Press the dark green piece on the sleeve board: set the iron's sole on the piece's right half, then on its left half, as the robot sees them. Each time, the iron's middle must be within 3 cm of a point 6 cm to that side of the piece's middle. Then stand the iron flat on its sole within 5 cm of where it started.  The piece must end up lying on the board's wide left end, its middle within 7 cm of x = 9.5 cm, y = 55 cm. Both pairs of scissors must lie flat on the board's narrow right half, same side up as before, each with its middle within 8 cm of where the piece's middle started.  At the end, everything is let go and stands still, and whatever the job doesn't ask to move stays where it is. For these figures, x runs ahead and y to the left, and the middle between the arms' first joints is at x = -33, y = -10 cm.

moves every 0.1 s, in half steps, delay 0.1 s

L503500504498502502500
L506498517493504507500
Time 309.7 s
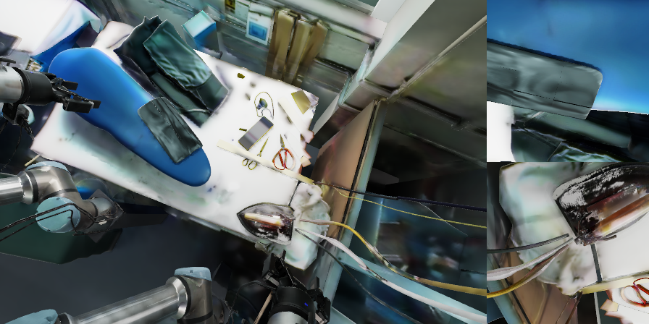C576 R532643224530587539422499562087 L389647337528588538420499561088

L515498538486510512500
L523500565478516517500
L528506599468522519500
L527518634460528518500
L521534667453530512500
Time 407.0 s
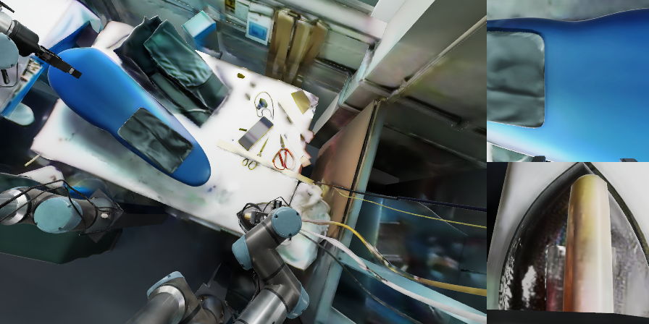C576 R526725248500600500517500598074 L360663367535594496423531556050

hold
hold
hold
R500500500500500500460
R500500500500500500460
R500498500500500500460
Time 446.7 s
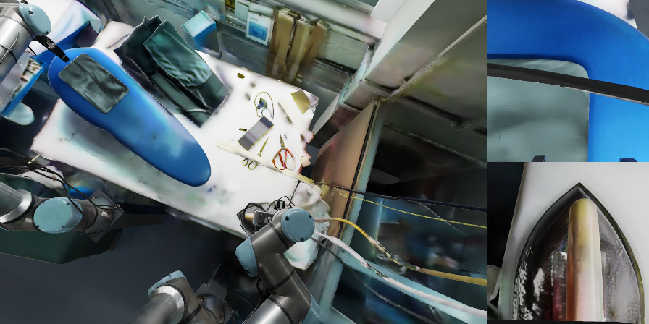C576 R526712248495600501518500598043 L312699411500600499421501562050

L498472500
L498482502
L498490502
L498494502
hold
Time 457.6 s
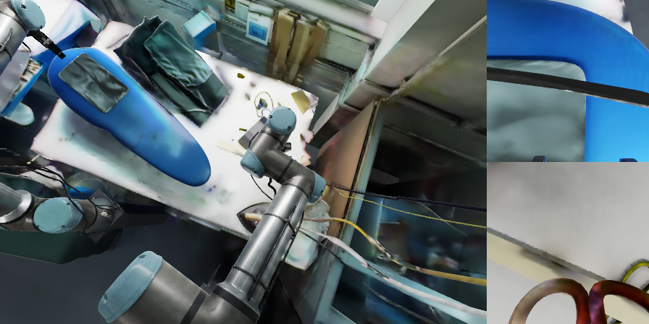C576 R523713312500600500400500500030 L312695412500600499421500562050

R471460496
R485480496
R494490499
R498496498
hold
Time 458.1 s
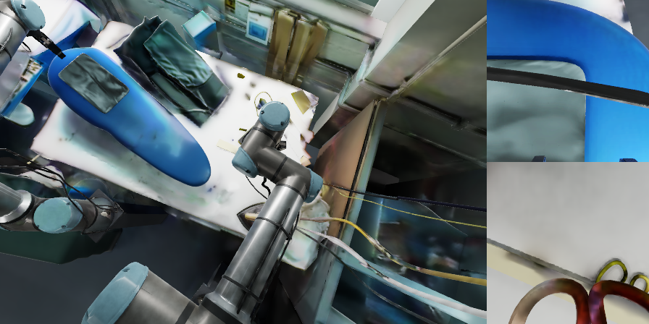C576 R519706312500600500400500503030 L312695412500600499421500562050

hold
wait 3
R494502503498502500490
R475502509498504500490
R444502518500510500490
R407502529500516500490
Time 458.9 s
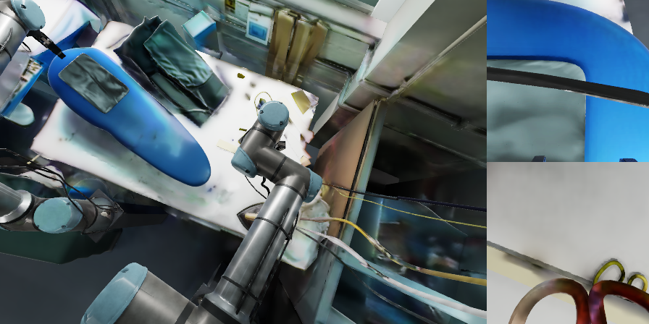C576 R518706312500600500400500504030 L312695412500600499421500562050

R368502538500522500490
R332502541500526500490
R300500542500532500490
R273500539500536500490
R254500532500538500490
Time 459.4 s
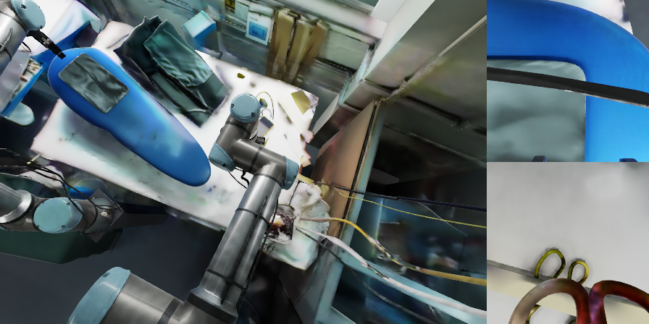C576 R497706317500600500401500516030 L312695412500600499421500562050

R241500522500540500490
R300500511500532500490
R296500502500532500490
R295500492500532500490
R283500481500534500490
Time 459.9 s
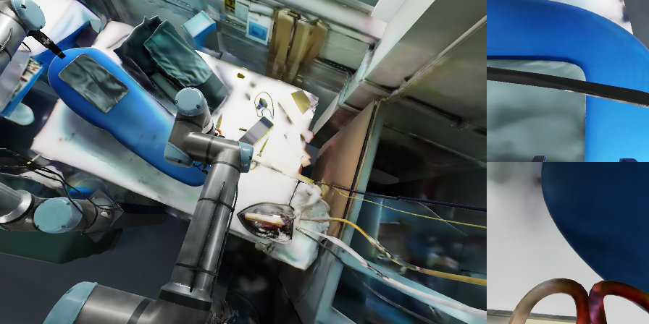C576 R463706321500600500406500534030 L312695412500600499421500562050

R280500474500534500490
R292500468500532500490
R315500465500530500490
R348500468500524500490
R390500475500518500490
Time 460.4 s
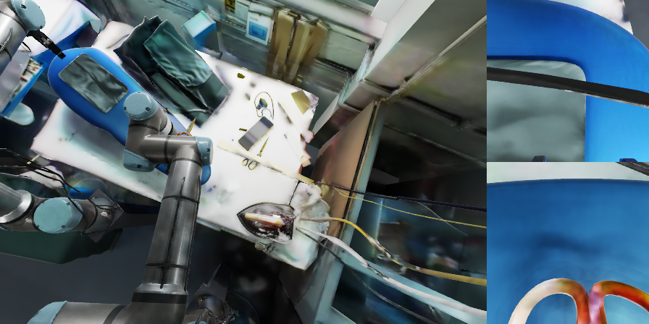C576 R432707317500600499413501550030 L312695412500600499421500562050

R429500482500512500490
R460500489500506500490
R479500495
R490498497
R494498499
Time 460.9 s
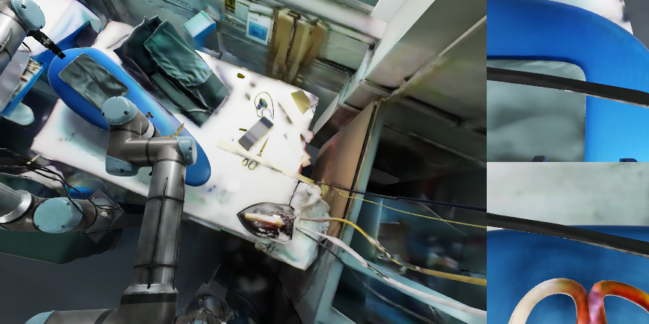C576 R421707314500600499416501555030 L312695412500600499421500562050

hold
hold
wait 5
R502510500
R502530500
R502540500
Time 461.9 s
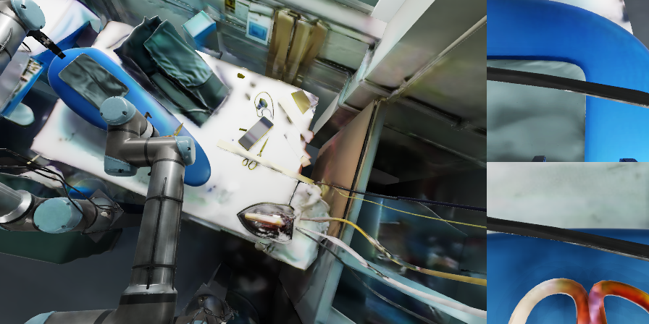C576 R421707314500600500416500555030 L312695412500600499421500562050

R502540500
R502532500
R502522500
R502514500
R502510500
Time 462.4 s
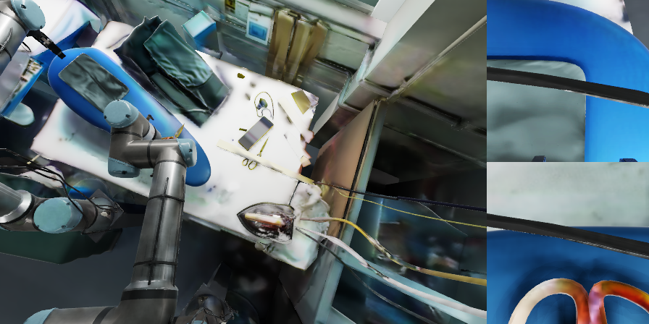C576 R421711314500600500416500555030 L312695412500600499421500562050

R502506500
hold
hold
hold
hold
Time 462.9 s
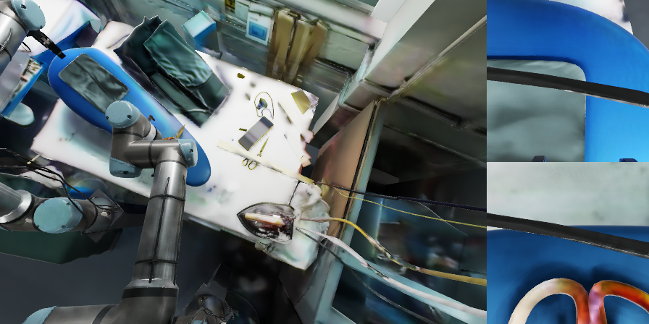C576 R421712314500600499416501555030 L312695412500600499421500562050

hold
R498498498500500500514
R498498498500500500510
R498486500502500500510
R498474500502500500510
R498462500502500500508
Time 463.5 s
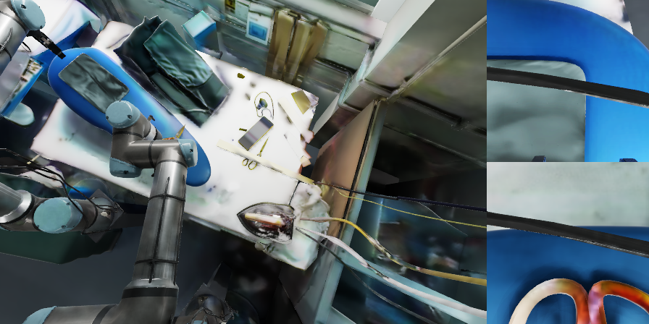C576 R421712314500600499416501555036 L312695412500600499421500562050

R498462500
R500458500
R500456500
R500454500
R500450502
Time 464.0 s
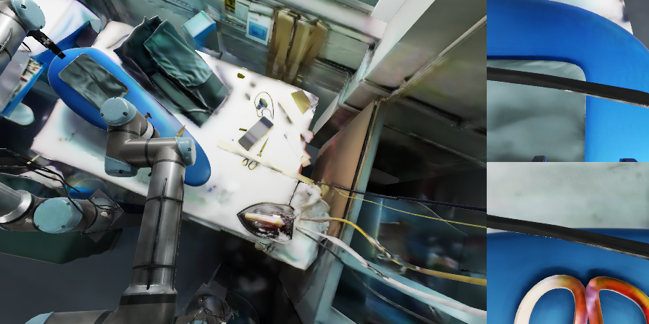C576 R421706314500600500416500555040 L312695412500600499421500562050

R500450502
R500452502
R500452500
R500450500
R500454500
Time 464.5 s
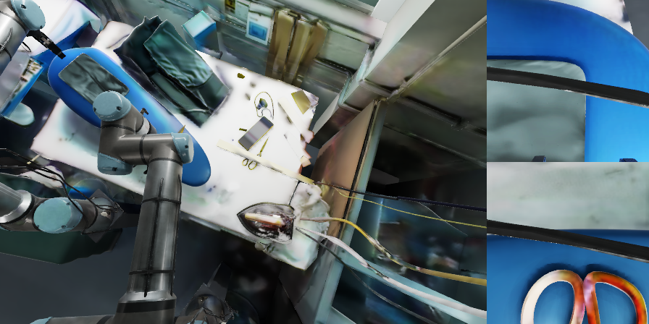C576 R421699314500600500416500555040 L312695412500600499421500562050

R500464500
R500476500
R500486502
R500492502
R500494502
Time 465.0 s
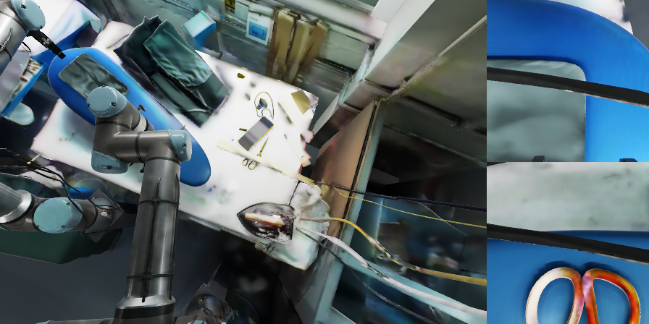C576 R421695314500600500416500555040 L312695412500600499421500562050

hold
hold
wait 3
R513508506
R548524526504506499500
R604548552510510497500
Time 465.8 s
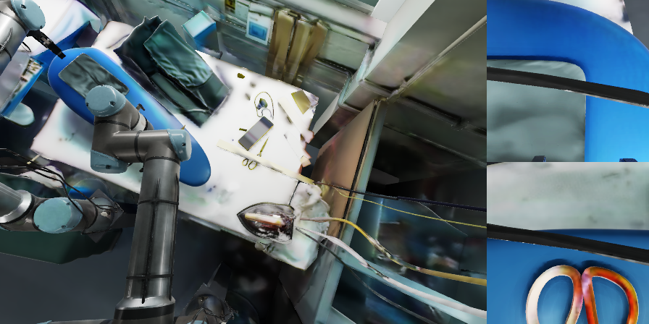C576 R421694315500600500416500555040 L312695412500600499421500562050

R672576577517516492500
R739600594522522487500
R704584575518520487500
R750596571520524485500
R688570547514518488500
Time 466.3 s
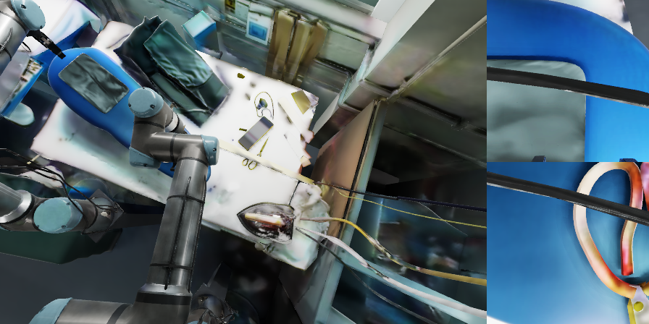C576 R446704326505599509421498562040 L312695412500600499421500562050

R738584540518522485500
R780594526520526481500
R732578516516520484500
R764586500517524479500
R693562492512518484500
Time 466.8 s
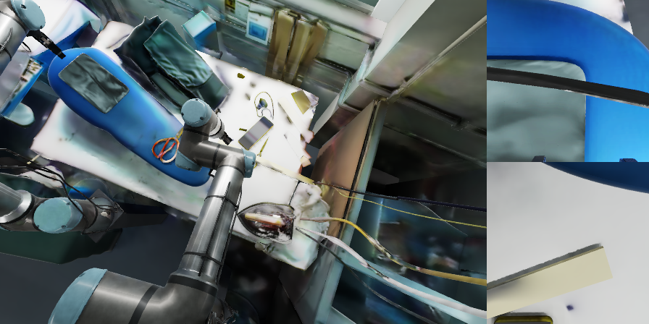C576 R481716332515597517429498571040 L312695412500600499421500562050

R715566476512520482500
R717566464512522482500
R712564457510522483500
R676552458508518485500
R621538467505512489500
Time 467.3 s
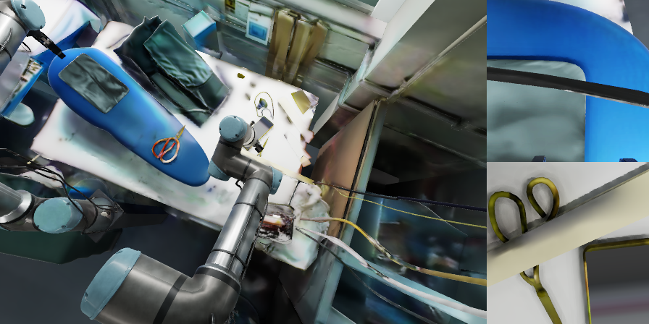C576 R513725329526594522437499578040 L312695412500600499421500562050

R574524478503506494500
R539516487
R519510493
R509508495
R504506497
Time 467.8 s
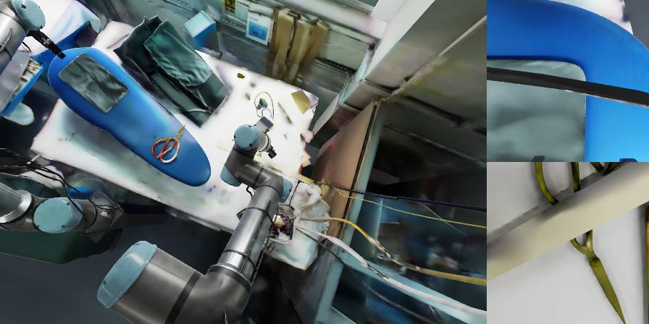C576 R525728326530593523441499580040 L312695412500600499421500562050

R502504498
hold
hold
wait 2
R494506497495500505500
R487512492491500511500
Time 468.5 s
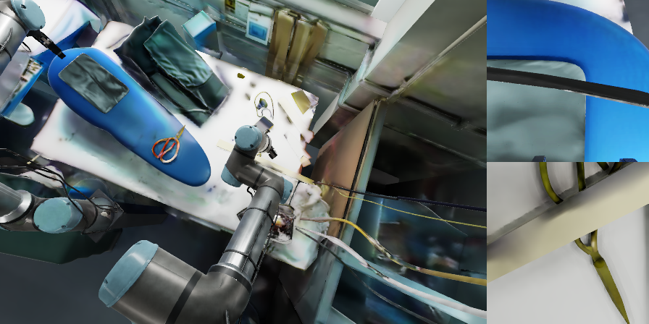C576 R526729325530593522440500580040 L312695412500600499421500562050

R480518487486502516500
R475524483485502522500
R473528480481502525500
R471528480481502527500
R471528480481502527500
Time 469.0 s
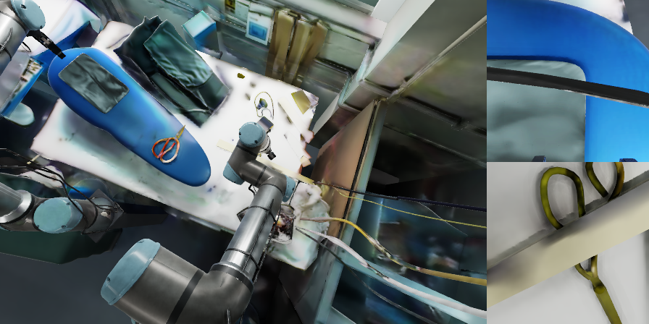C576 R523732323522596516440500580040 L312695412500600499421500562050

R473526481483502525500
R475524481485502522500
R480518487488502518500
R484518488490502516500
R486516490490502514500
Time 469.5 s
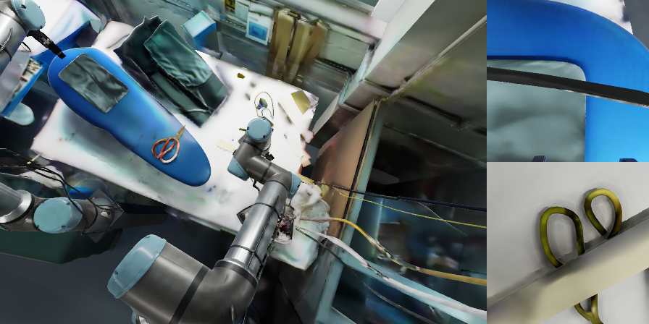C576 R519736320509599507440500580040 L312695412500600499421500562050

R489518491491502511500
R491518493491502511500
R491516493493502509500
R491516495493502509500
R493514495495500509500
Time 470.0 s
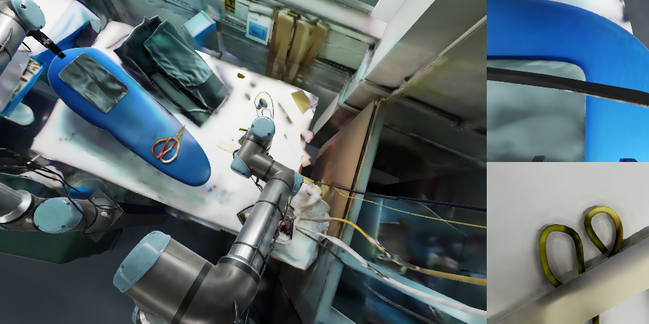C576 R517739319503600502441500581040 L312695412500600499421500562050

R494510497495500507500
R496510499
R498510500
R500510500
R500508500
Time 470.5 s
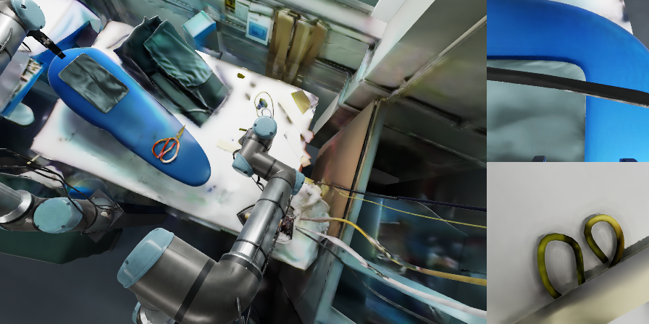C576 R516741318500600500441500581040 L312695412500600499421500562050

R500508502
R500508502
R500508502
R500508500
R500508500
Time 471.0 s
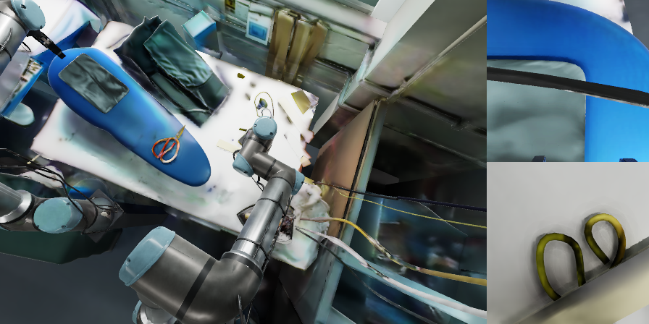C576 R516742318500600499441500581040 L312695412500600499421500562050

R500508500
R500508500
R500508500
R500508500
R500508500
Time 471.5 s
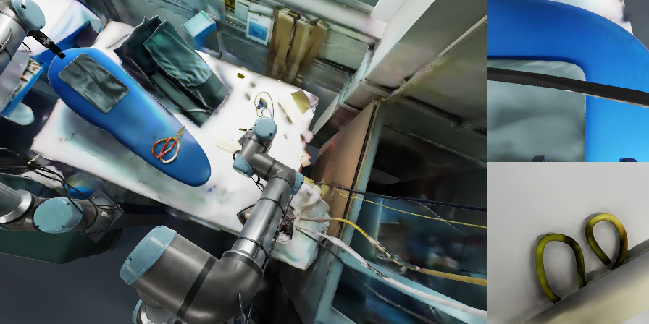C576 R516744318500600499441500581040 L312695412500600499421500562050

R500506500
R500504500
hold
hold
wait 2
R500500502500500500460
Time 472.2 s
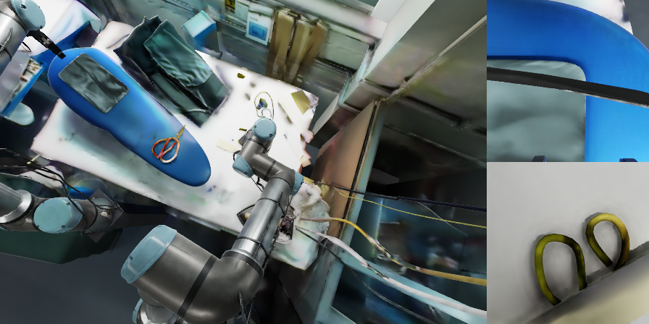C576 R516745318500600500441500581040 L312695412500600499421500562050

R500498502500500500460
R500498500500500500460
hold
R500498500500500500473
R500498500500500500478
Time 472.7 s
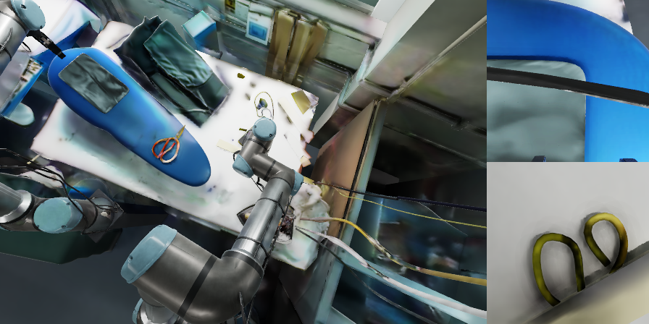C576 R516745318500600500441500581022 L312695412500600499421500562050

R500498502500500500478
R500498502500500500478
R489476506
R460420518500502500490
R421348525
R384282526502506500490
R398312520
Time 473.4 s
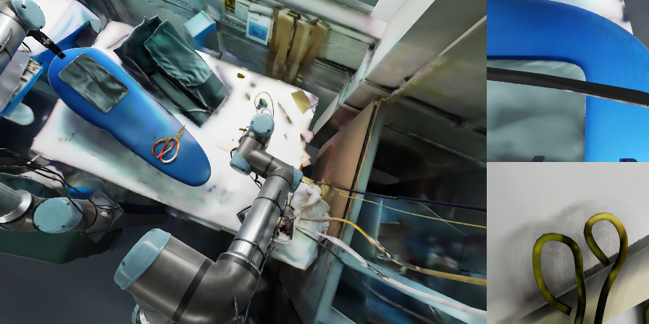C576 R512737320500600499441500581022 L312695412500600499421500562050

R388302509
R405336501
R431382497
R455422496
R475458497
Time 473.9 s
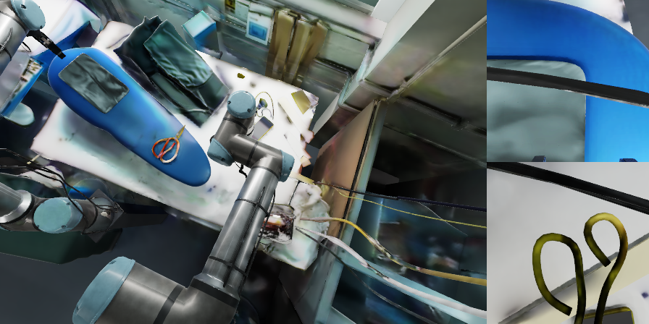C576 R497710321500600500442500582022 L312695412500600499421500562050

R488480500
R494490499
R496496501
hold
hold
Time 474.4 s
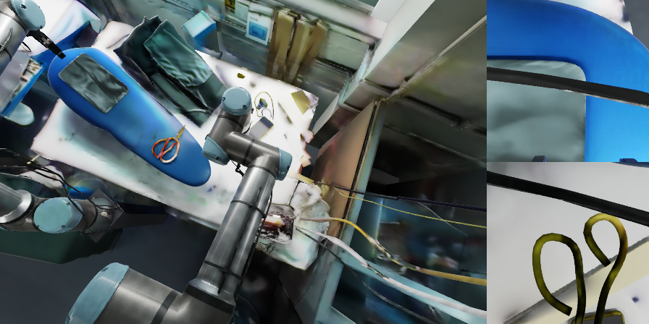C576 R495706321500600500443500582022 L312695412500600499421500562050

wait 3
R481500509
R424500533500504500490
R341500560
R245502582498508500490
R275504569498508500490
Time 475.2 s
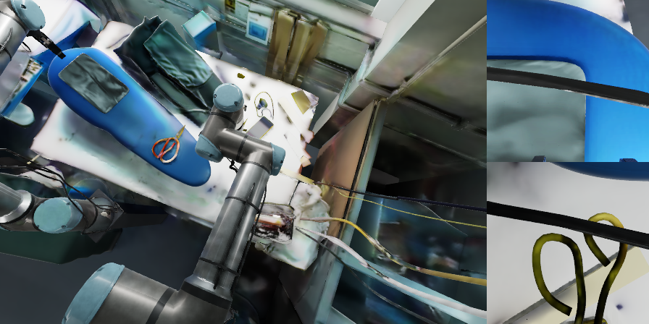C576 R486705325500600501444499583022 L312695412500600499421500562050

R215504568498510500490
R282504544498508500490
R231506537500508500490
R293506522
R254506514500506500490
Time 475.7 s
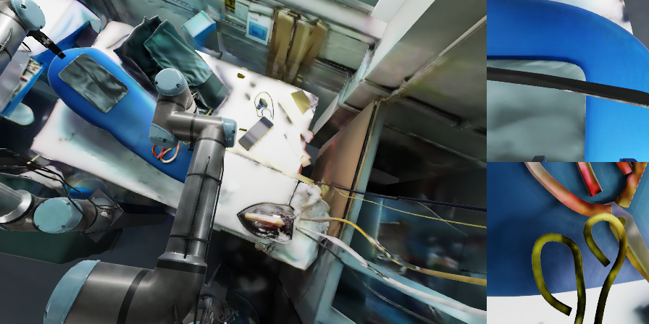C576 R449705334500600500447500585022 L312695412500600499421500562050

R248508500500506500490
R298506498
R333506493
R394506492
R437506495
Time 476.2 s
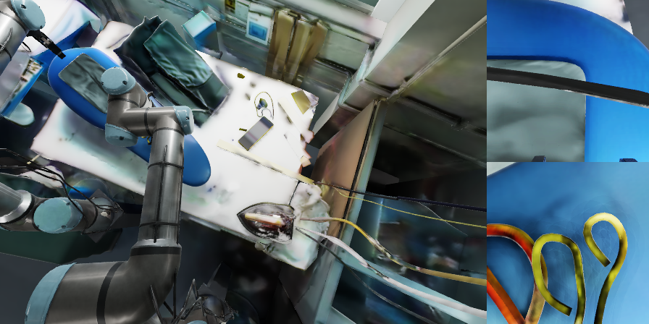C576 R416706335500600501450499586022 L312695412500600499421500562050

R465504497
R484504498
R492504499
R498504498
hold
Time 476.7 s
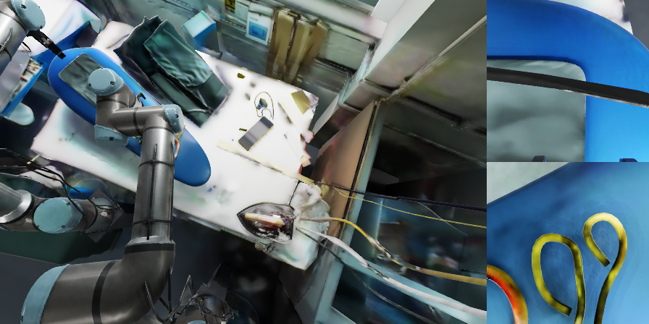C576 R410706335500600500450499587022 L312695412500600499421500562050

hold
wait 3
R502510500
R502528502
R502538502
R500534502
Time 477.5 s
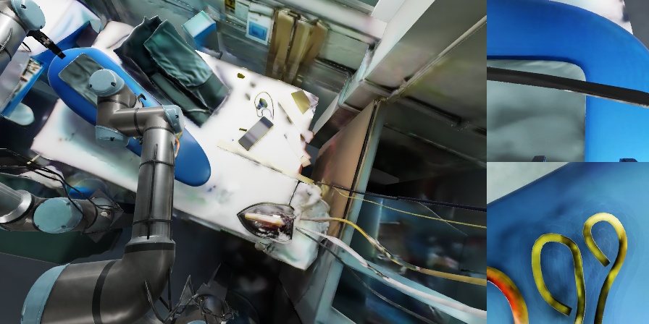C576 R410708335500600500450500587022 L312695412500600499421500562050

R500526500
R500514500
R500508500
hold
hold
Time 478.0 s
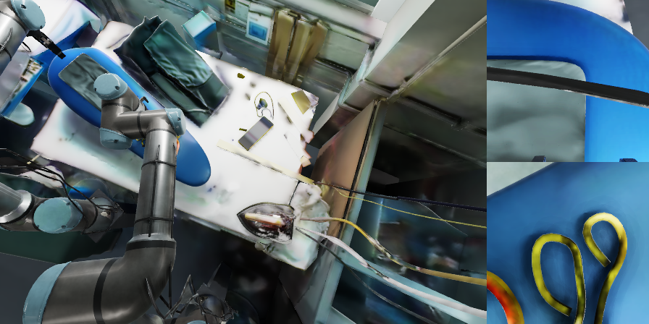C576 R410711335500600500450500587022 L312695412500600499421500562050

hold
hold
R500498500500500500514
R500498500500500500512
R500486500500500500512
R500474500500500500512
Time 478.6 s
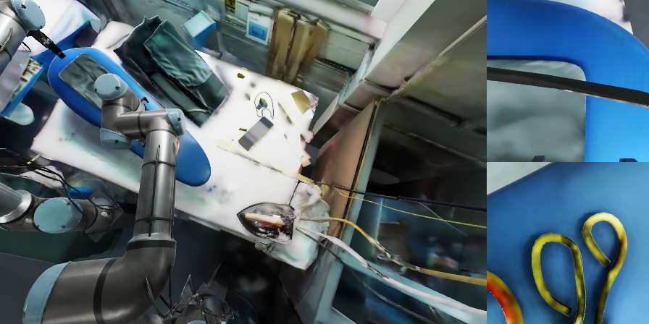C576 R410712335500600500450500587023 L312695412500600499421500562050

R500474500500500500509
R500478502
R498482502
R500488502
R500492500
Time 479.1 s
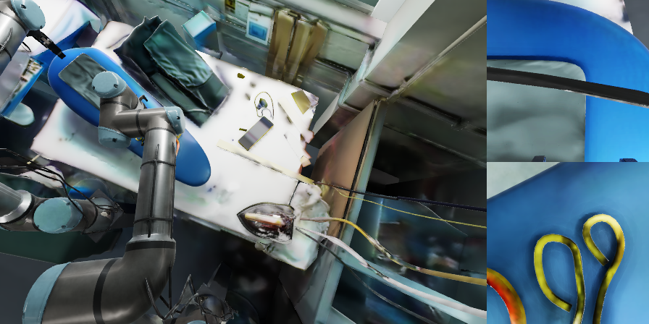C576 R410709335500600500450500587033 L312695412500600499421500562050

R500492500
R500494500
R500496500
hold
hold
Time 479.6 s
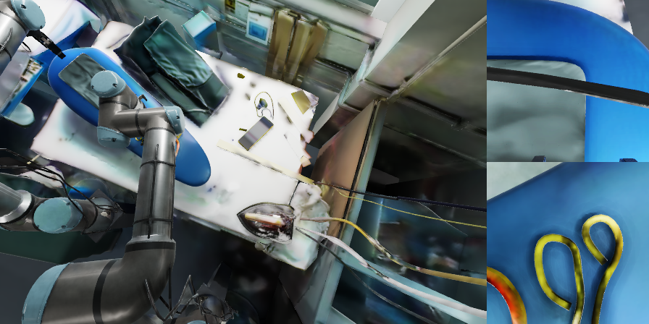C576 R410708335500600500450500587033 L312695412500600499421500562050

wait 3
R514458512503500494500
R547362530511500478500
R580262537519502465500
R573282532518500467500
R572284522518502469500
R548352510511502478500
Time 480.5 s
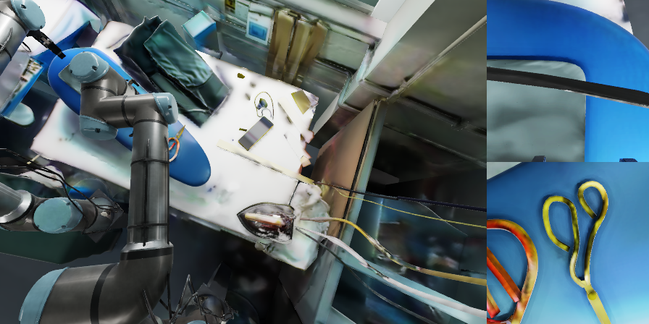C576 R417688339511599506450500587033 L312695412500600499421500562050

R531404504508500487500
R516446500503500494500
R506472499
R502488500
R500494500
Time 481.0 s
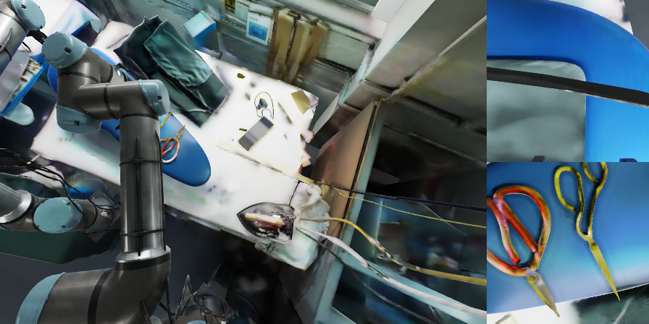C576 R422673340518598510450500587033 L312695412500600499421500562050

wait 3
R500504500
R500504500
R500504500
R500504500
hold
hold
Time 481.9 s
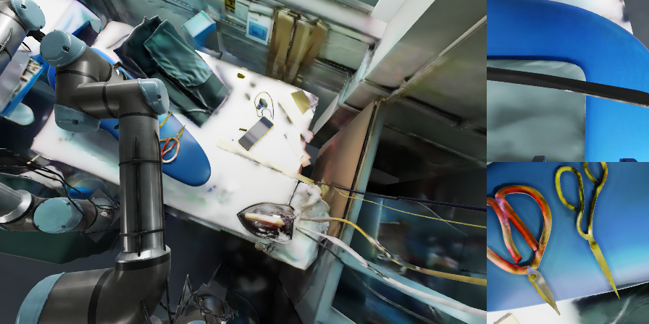C576 R422672340518598510450500587033 L312695412500600499421500562050

hold
hold
hold
hold
hold
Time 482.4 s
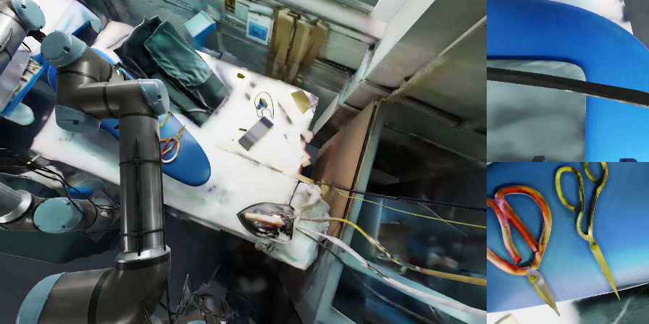C576 R422673340518598510450500587033 L312695412500600499421500562050

hold
hold
hold
hold
hold
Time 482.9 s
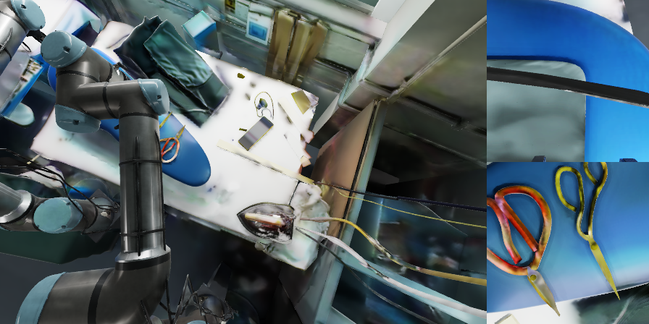C576 R422673340518598510450500587033 L312695412500600499421500562050

hold
hold
hold
hold
hold
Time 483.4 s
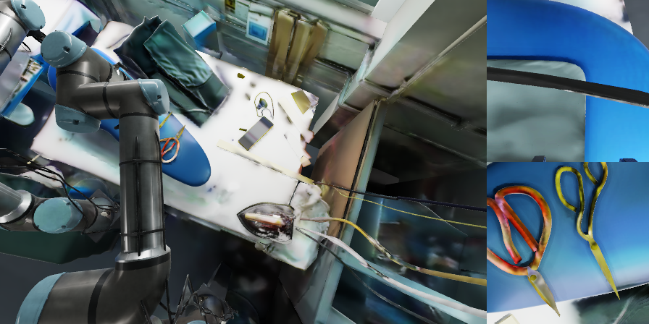C576 R422673340518598510450500587033 L312695412500600499421500562050

done
